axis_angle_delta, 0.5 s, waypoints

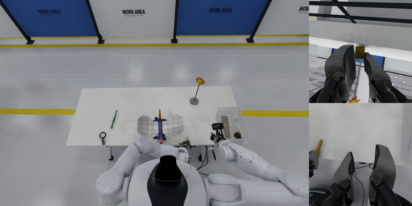R 386 -354 216, 75 10 -65, 13 -99 0, 28. L 390 -187 18, 66 -31 -69, 25 95 -19, 12. Camera -94 26 1335, 55 3 -84, 2 -100 -3

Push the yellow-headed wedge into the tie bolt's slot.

right position: 0.0 0.0 0.0; rotation: -0.95 0.13 -0.29 0.1; gripper: 2.9
left position: -0.4 0.3 3.4; rotation: 0.57 0.79 0.24 0.1; gripper: 0.0
